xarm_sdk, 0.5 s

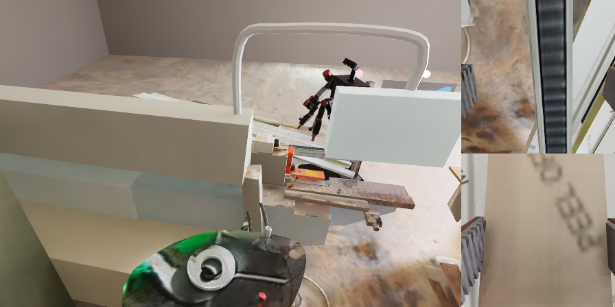R 332 -124 184, 31 -33 -89, -73 -68 0, 58. L 405 298 312, 11 -3 -99, -42 -91 -2, 70. Camera 1347 2086 1412, -13 -83 -55, -99 16 0
right.set_servo_cartesian([332.3, -124.2, 184.4, -180.0, -26.7, -47.2])
right.set_gripper_position(704)
left.set_servo_cartesian([404.9, 297.6, 311.8, -179.0, -6.7, -25.0])
left.set_gripper_position(850)

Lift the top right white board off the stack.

right.set_servo_cartesian([312.0, -98.1, 184.8, -179.9, -25.7, -47.5])
right.set_gripper_position(213)
left.set_servo_cartesian([403.7, 274.1, 313.6, -179.4, -5.0, -28.8])
